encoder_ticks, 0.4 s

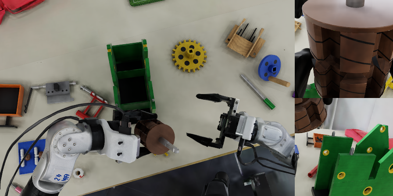R joints -26 -84 59 -11 63 -59 26, 244 -105 178, 46 87 18, 84 -49 22, 81. L joints -60 56 -22 -20 -35 20 -71, 232 3 209, -11 -88 -47, -85 33 -41, 58. Camera 149 32 835, 24 -7 -97, -27 -96 0
1748,1091,2717,1927,2770,1374,2348,81,1370,2690,1803,1825,1655,2281,1241,58

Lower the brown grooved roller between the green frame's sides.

1832,1039,2731,1818,2734,1385,2096,82,1094,2669,1631,1920,1760,2436,1120,18
